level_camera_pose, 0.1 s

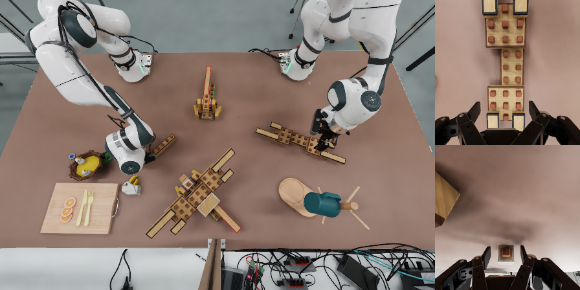R -457 922 383, -29 69 66, -91 0 -41, 60. L 493 847 327, 1 100 -1, 37 1 93, 89. Camera 939, -2 94 34, 100 2 0
R386730346471569566409500459060 L623712332501600499537501593089

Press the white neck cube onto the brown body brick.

R385730347470571564409500458060 L623712332501600499537501593090
